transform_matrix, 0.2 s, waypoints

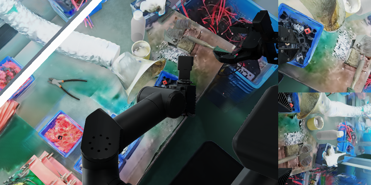R 342 -334 237, 80 13 -58, 16 -99 0, 108. L 350 -156 88, 30 -35 -88, -76 -65 0, 12. Camera 176 227 1117, 24 -25 -94, -72 -69 0
right matrix: 0.575 0.157 0.803 0.342 0.089 -0.988 0.129 -0.334 0.813 -0.003 -0.582 0.237; gripper: 0.108
left matrix: 0.577 -0.758 0.305 0.350 -0.671 -0.652 -0.353 -0.156 0.467 0.000 -0.884 0.088; gripper: 0.012

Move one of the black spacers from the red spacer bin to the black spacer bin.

right matrix: 0.576 0.157 0.802 0.343 0.090 -0.988 0.129 -0.334 0.813 -0.002 -0.583 0.237
left matrix: 0.572 -0.763 0.301 0.356 -0.676 -0.646 -0.353 -0.172 0.464 -0.002 -0.886 0.062; gripper: 0.000
